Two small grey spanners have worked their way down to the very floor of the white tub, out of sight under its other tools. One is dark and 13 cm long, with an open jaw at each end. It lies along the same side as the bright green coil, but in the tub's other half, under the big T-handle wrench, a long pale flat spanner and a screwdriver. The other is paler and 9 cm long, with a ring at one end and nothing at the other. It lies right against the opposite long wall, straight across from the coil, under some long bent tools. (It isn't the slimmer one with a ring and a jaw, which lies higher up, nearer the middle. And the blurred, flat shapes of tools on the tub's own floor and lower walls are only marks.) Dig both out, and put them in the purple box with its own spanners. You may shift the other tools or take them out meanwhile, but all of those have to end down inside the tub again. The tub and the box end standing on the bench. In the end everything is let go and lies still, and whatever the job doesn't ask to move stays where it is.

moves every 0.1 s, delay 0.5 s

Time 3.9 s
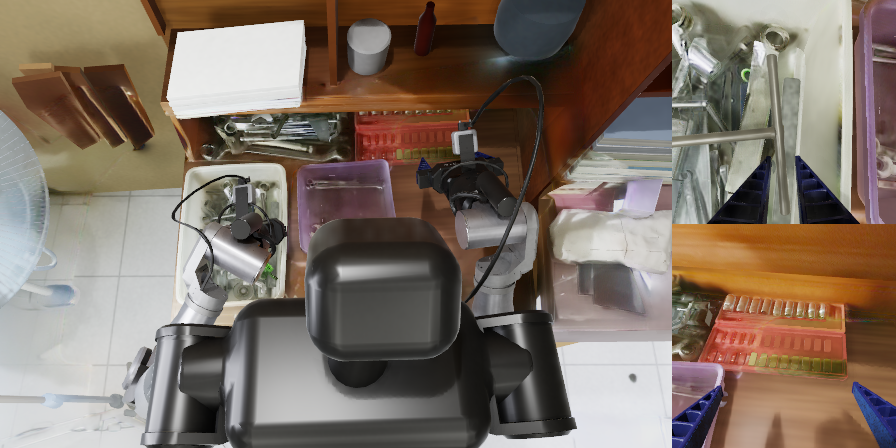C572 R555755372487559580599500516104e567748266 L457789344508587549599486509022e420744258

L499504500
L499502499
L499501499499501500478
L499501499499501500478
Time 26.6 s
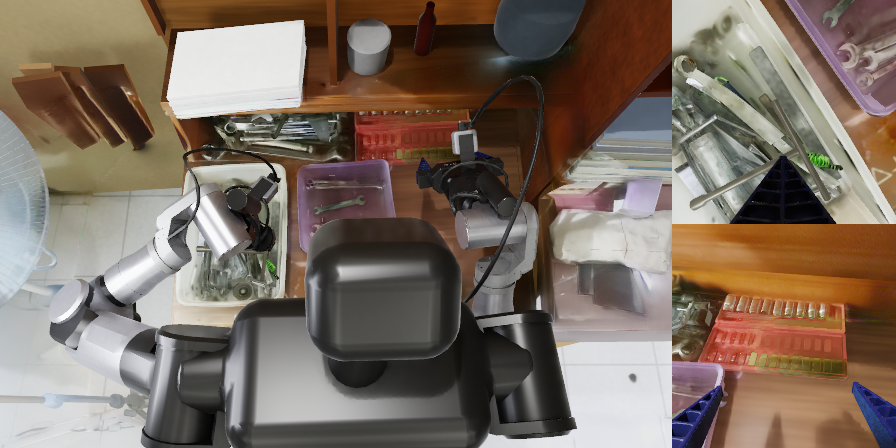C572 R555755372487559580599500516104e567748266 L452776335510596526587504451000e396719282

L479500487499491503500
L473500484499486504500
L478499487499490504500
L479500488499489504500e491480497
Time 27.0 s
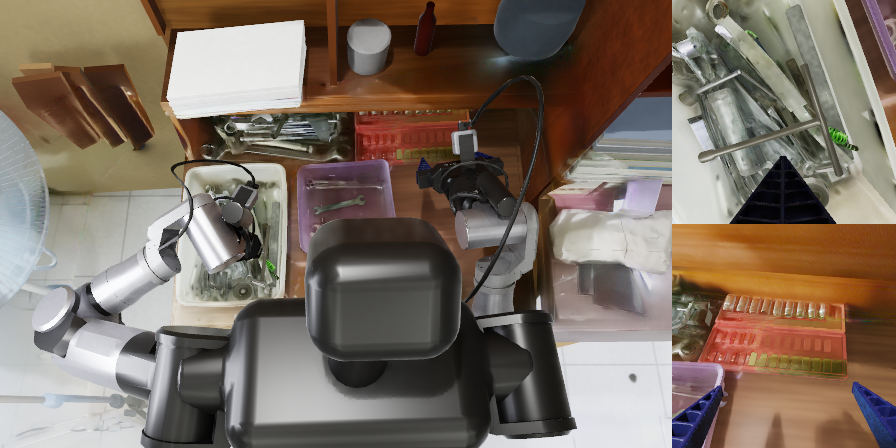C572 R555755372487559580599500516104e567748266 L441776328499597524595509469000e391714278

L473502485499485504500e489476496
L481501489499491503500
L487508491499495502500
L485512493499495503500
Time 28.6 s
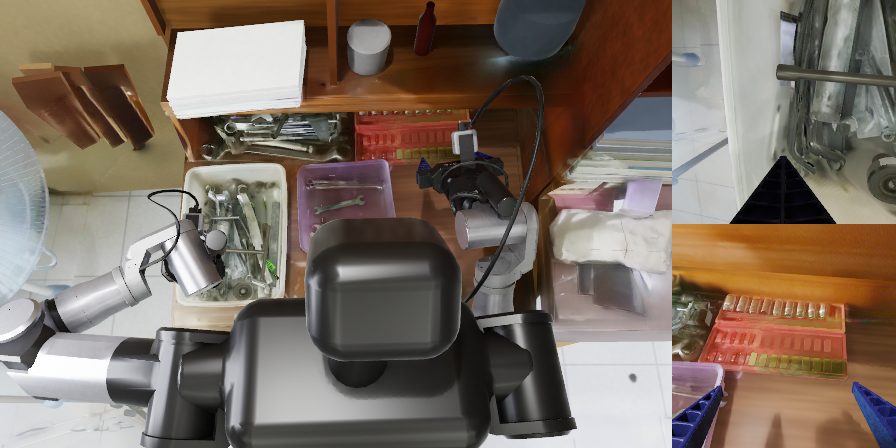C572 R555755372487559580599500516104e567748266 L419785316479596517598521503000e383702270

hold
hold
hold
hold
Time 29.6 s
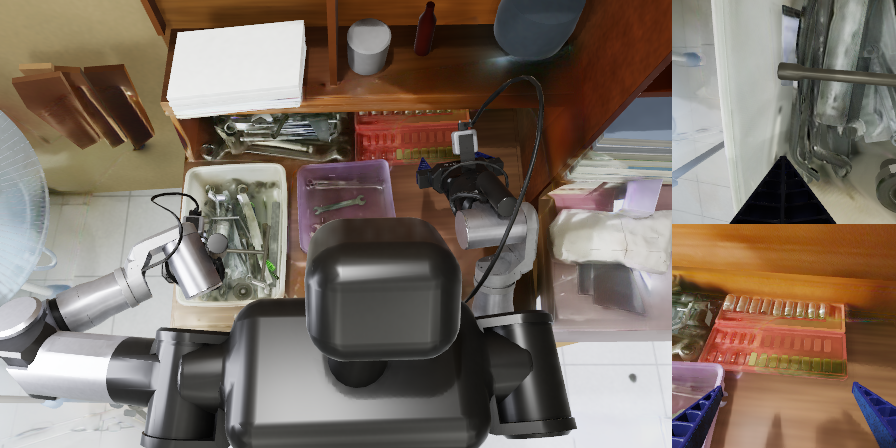C572 R555755372487559580599500516104e567748266 L418788316478596518598522503000e383702270

L508508498500501496500
L512503498499502493500
L512500499499503493500
L513499500500503492500
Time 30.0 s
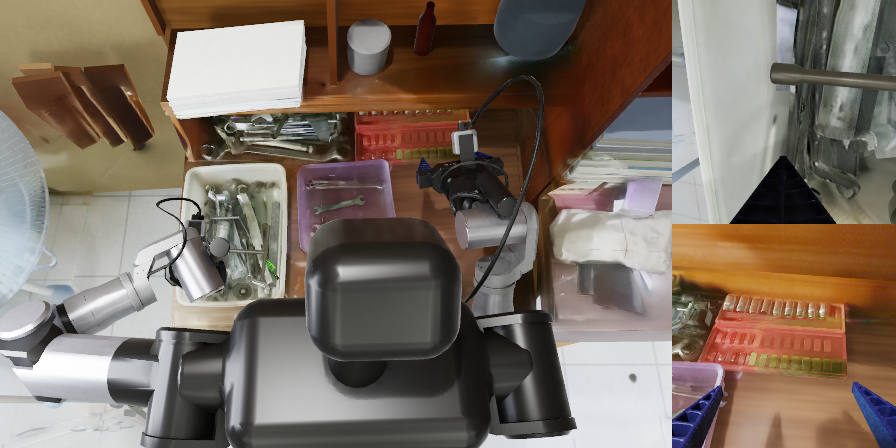C572 R555755372487559580599500516104e567748266 L417795316478596517597522503000e384706269

L514499500500503492500
L515499500500503492500
L516499500500503491500
L514499499499502492500
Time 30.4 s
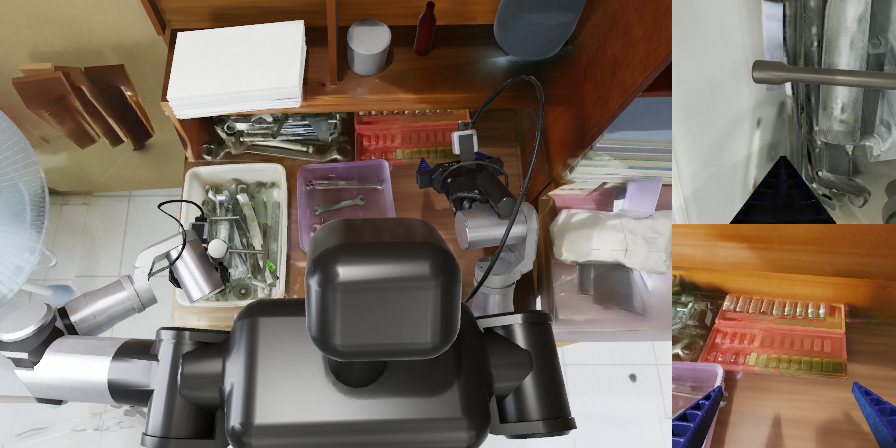C572 R555755372487559580599500516104e567748266 L421797316485597517599515500000e384706268

L509500499499501495500
L505500500
L503500500
L499499500501500500522
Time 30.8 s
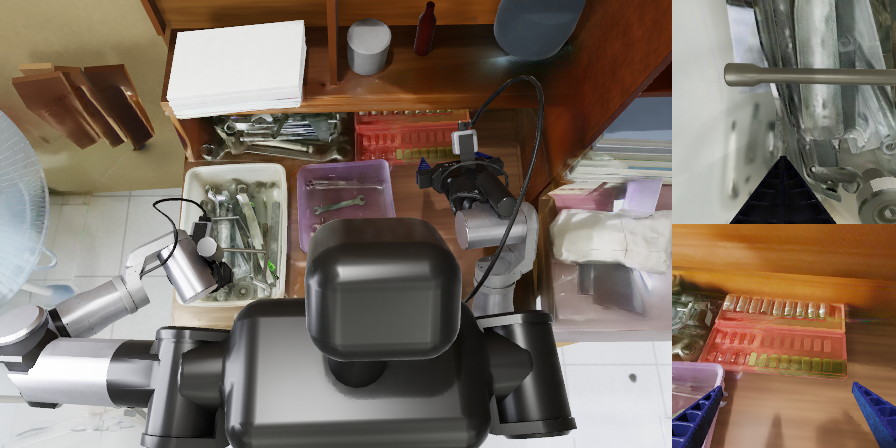C572 R555755372487559580599500516104e567748266 L425797316496598518600505496000e383703267

L496499500501501501522
L497499500500501501515
L500499500e501504498
L498499500500500501500
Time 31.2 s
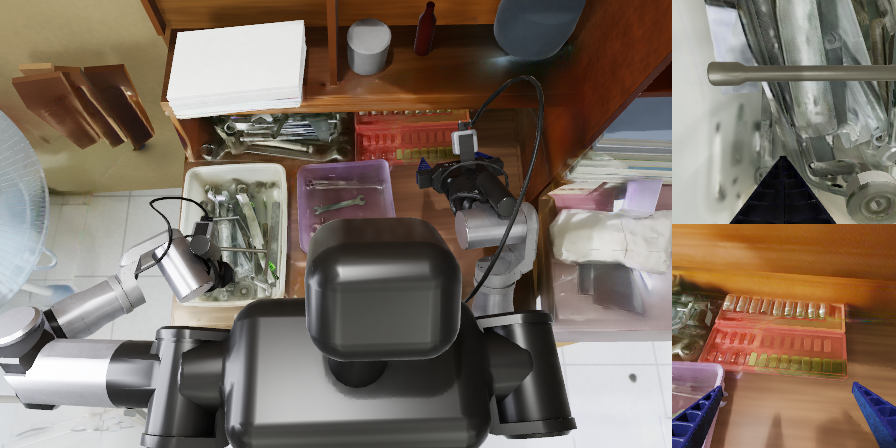C572 R555755372487559580599500516104e567748266 L427797316500599517600501495000e382702266

L497499500
L496499500500501502500
L495499500
L497499500
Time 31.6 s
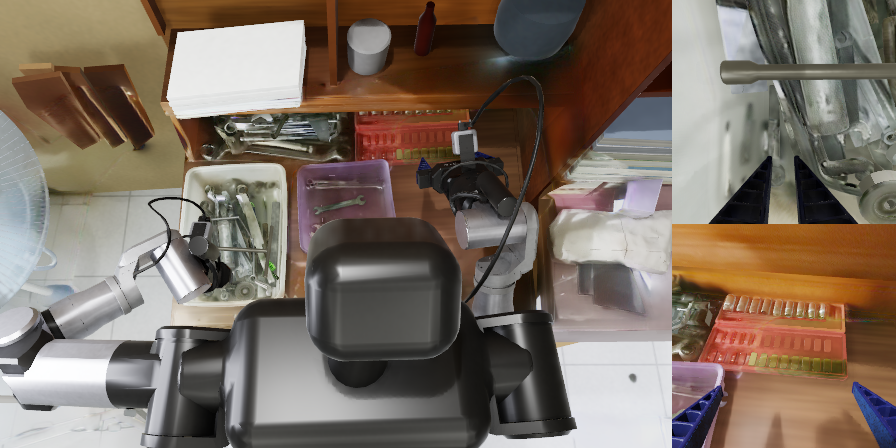C572 R555755372487559580599500516104e567748266 L425797316498598517600502495020e382701266

hold
hold
hold
hold
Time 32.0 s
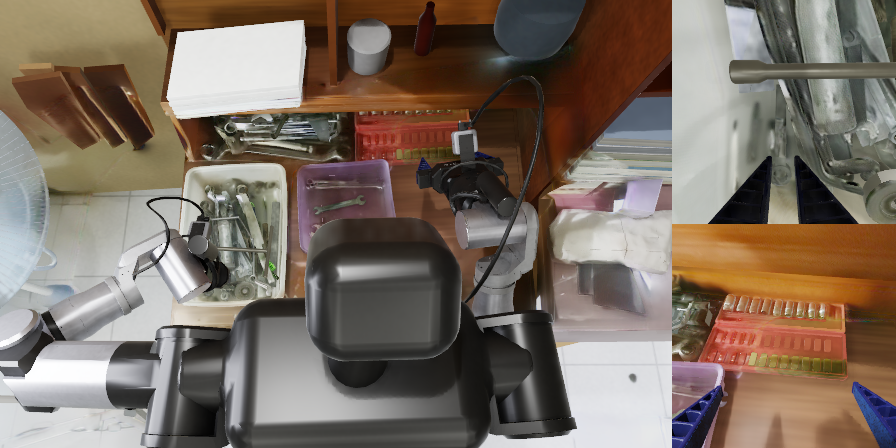C572 R555755372487559580599500516104e567748266 L423797316496598517600505494020e382701265

L500503500
L501506500501502500500
L501505500
L501505498
L500505499
L500506499
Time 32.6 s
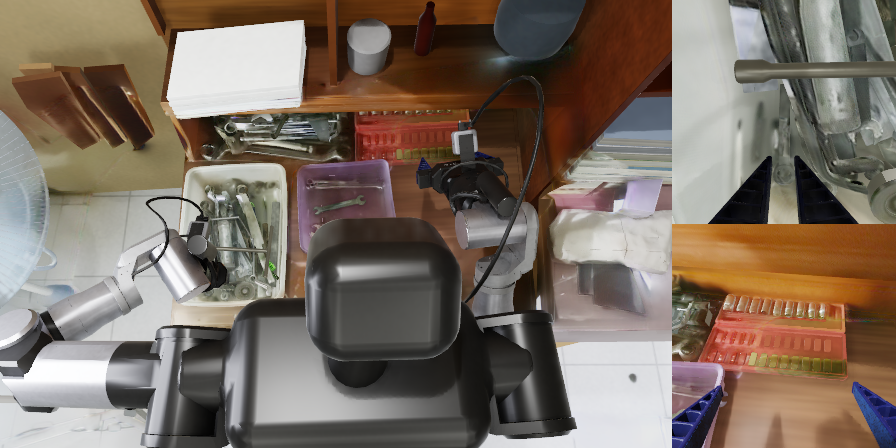C572 R555755372487559580599500516104e567748266 L423797316496598517600505494020e382701265

L500506500
L501506499
L502504499
L502502499
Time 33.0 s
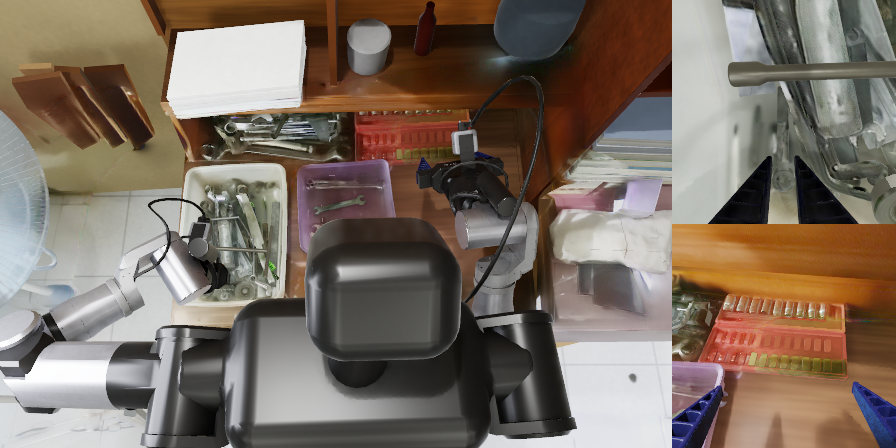C572 R555755372487559580599500516104e567748266 L423799316497598518600505493020e383702265

L501502499
L501502499499500500479
L501502499499500500479
L500501499500500500491
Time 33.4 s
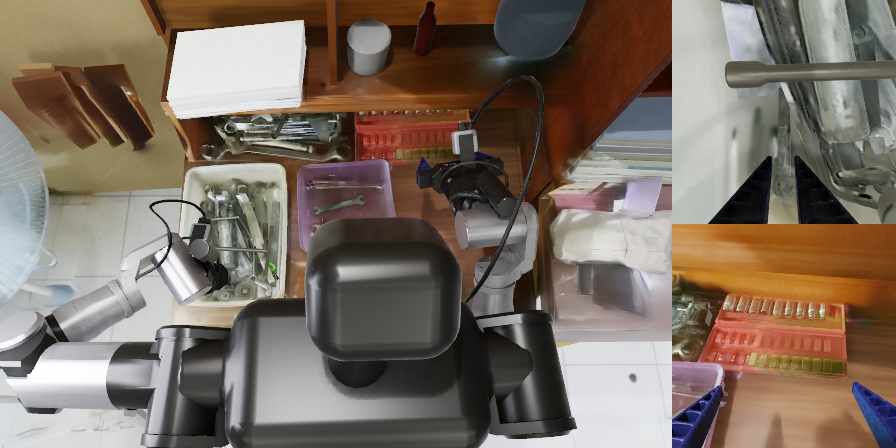C572 R555755372487559580599500516104e567748266 L423800316496598518600505493020e383704265

L500501499500500500491
L500501499500500500491
hold
hold
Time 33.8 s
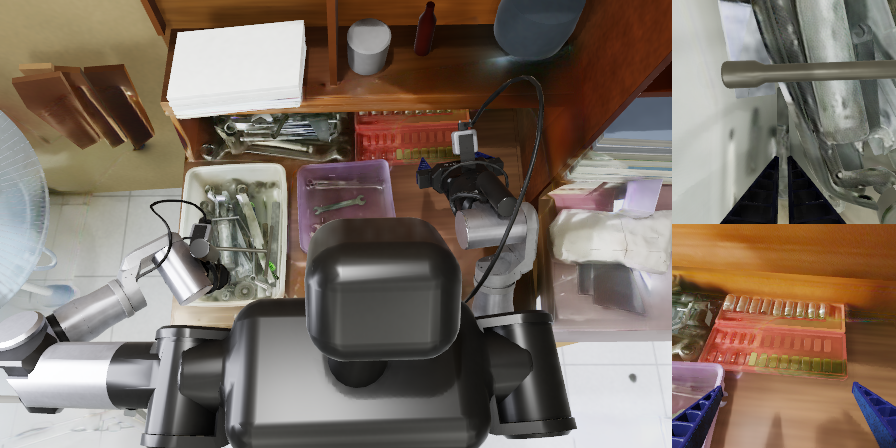C572 R555755372487559580599500516104e567748266 L423800316496598518600505492009e383704265

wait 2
L499498496499496502491
L497495494500492503491
L497494493500491504491
L497493493500489505491
L500482496500495502491
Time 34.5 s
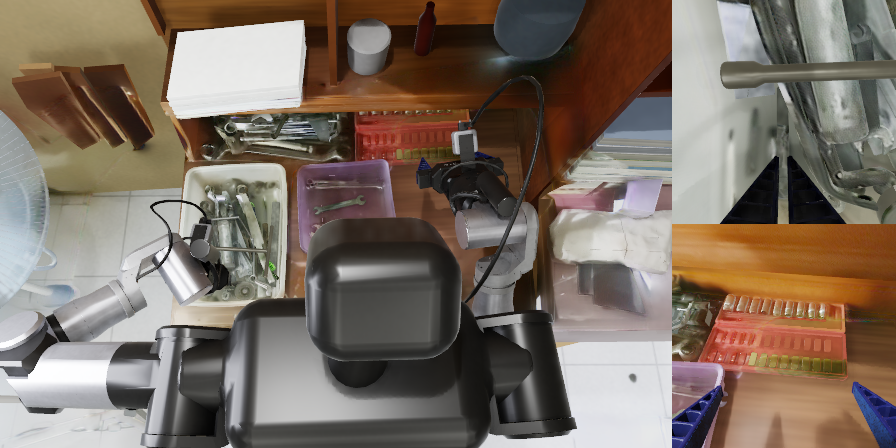C572 R555755372487559580599500516104e567748266 L423800316496598518600505492009e383704265

L501472499500502499491
L499464501501503499491
L501461500501503499491
L502467501501503499491
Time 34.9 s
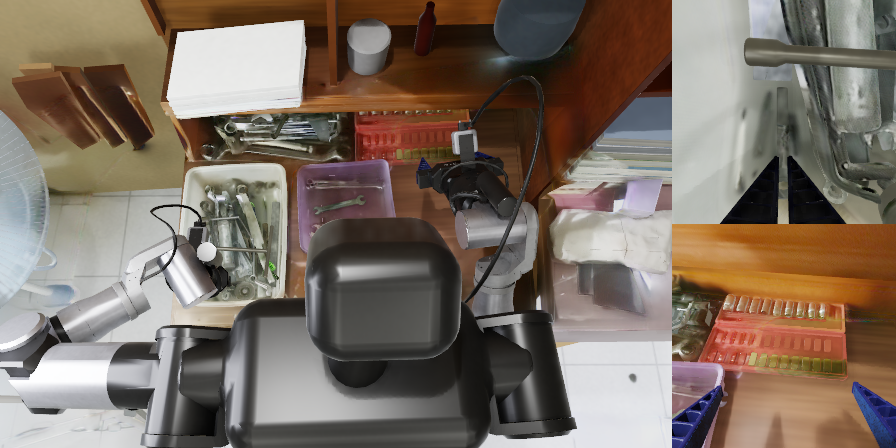C572 R555755372487559580599500516104e567748266 L421798313488598516599511507009e383703265

L502475501501503499491
L501487500
L500495501
Le500504497
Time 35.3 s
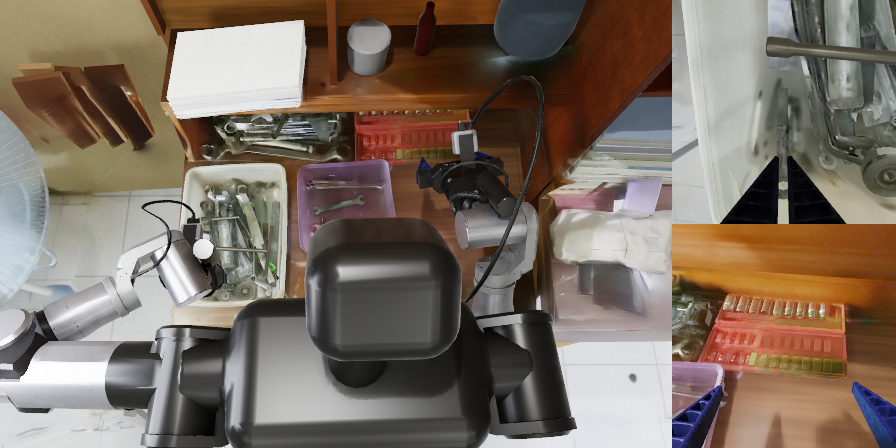C572 R555755372487559580599500516104e567748266 L422785311490598516599510504009e381696265

Le500504497
hold
hold
hold
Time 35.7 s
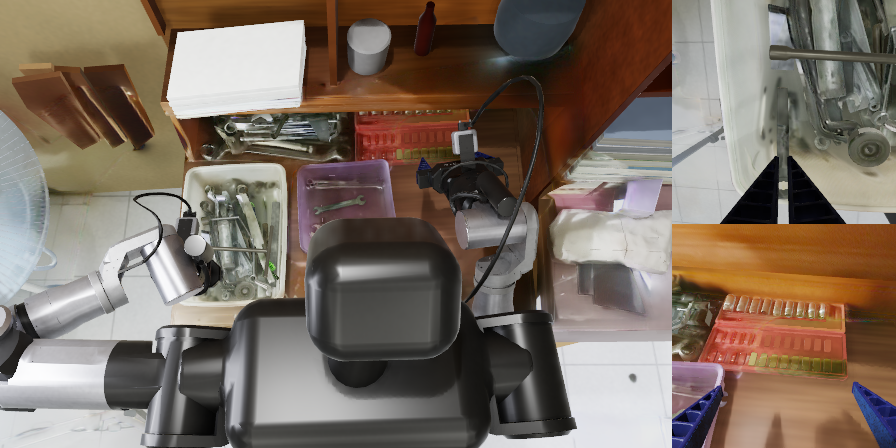C572 R555755372487559580599500516104e567748266 L422779312491598517600509502009e380689265

hold
L511498506500506499491
L523497511500512499491
L530496515500515498491
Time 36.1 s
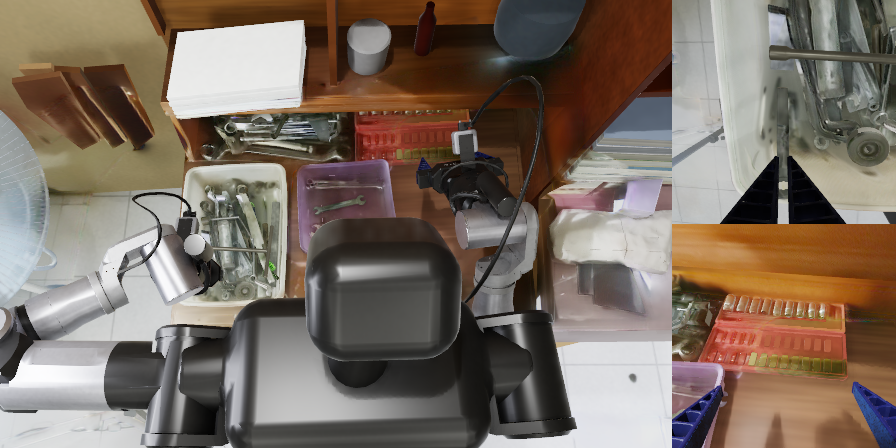C572 R555755372487559580599500516104e567748266 L422779312491598517600509502009e380690266

L532495517499517498491
L521496512500511499491
L521497512500510499491
L527498514500515499491
L523498513500512499491
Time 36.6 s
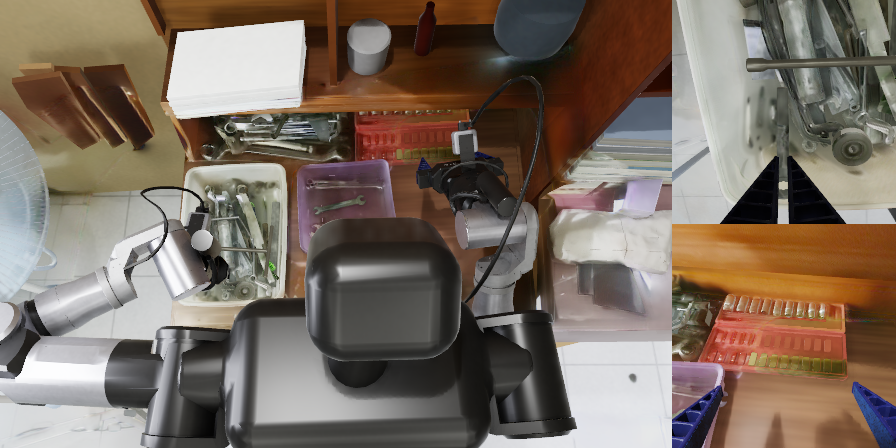C572 R555755372487559580599500516104e567748266 L430778315495598518599507487009e381695270

L522498512500511500491
L528499515500514500491
L524499512500511500491
L523499512500511500491
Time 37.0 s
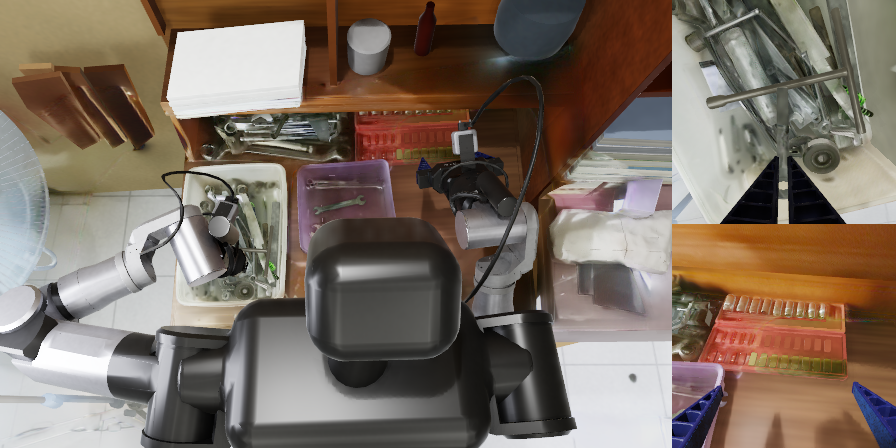C572 R555755372487559580599500516104e567748266 L441776322501598518594505467009e386702278

L528500514500514500491e518500527
L524500513500511500491e515496524
L524500514500512500491
L530501515499514500491
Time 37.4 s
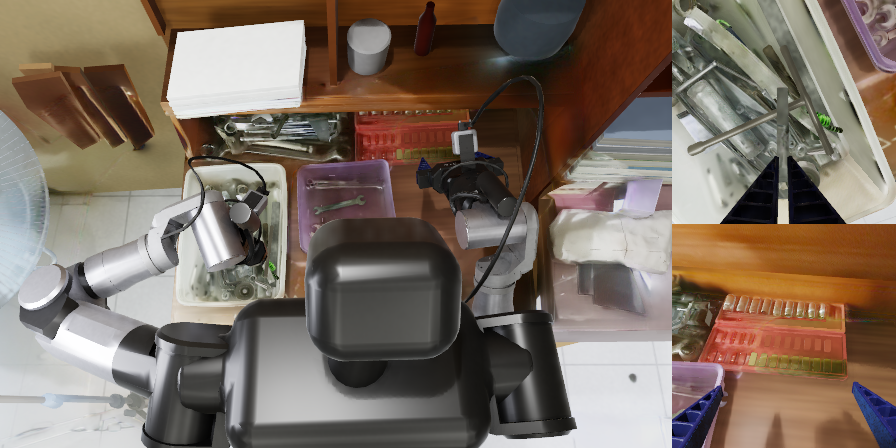C572 R555755372487559580599500516104e567748266 L450775327504598518587505452009e392707288

L526501513500511500491
L524501513500512500491
L528501515500514500491e523495522
L526500513500511500491e520493520
